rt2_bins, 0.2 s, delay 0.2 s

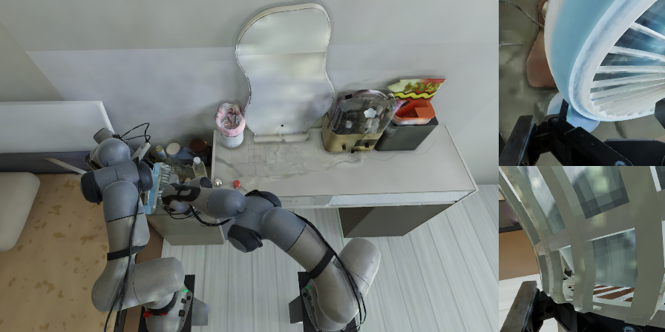R 468 389 52, 14 66 -74, 98 -18 3, 87. L 559 480 88, -33 -53 -78, -94 18 27, 87. Camera -122 -17 1369, 51 0 -86, -2 -100 -1

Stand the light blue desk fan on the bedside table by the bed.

0 127 127 125 127 128 128 1 129 129 125 128 128 128 3
